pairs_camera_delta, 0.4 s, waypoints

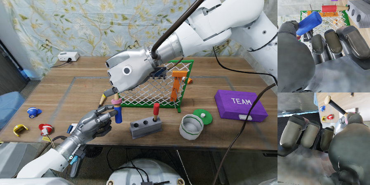R -66 -15 440, -39 10 91, 90 -14 40, 41, tips -56 -135 236, -55 -189 238, -22 -139 139, -2 -145 134, 13 -153 126. L -78 64 494, 95 -29 -14, 9 -18 98, 19, tips -50 156 216, -52 188 218, -21 151 135, -3 156 125, 14 163 110. Camera 630, -2 -69 -73

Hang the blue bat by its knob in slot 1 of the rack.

R: position x=-14 y=+6 z=+40 rotation rx=-1.4 ry=-0.3 rz=-0.3 grip=-11 thumb thumb_x=+3 thumb_y=-6 thumb_z=-1 index index_x=+3 index_y=+8 index_z=-2 | L: position x=+0 y=+0 z=+0 rotation rx=+0.1 ry=+0.0 rz=+0.0 grip=-19 thumb thumb_x=+0 thumb_y=+0 thumb_z=+0 index index_x=+0 index_y=+0 index_z=+0 ring ring_x=+0 ring_y=+0 ring_z=+0
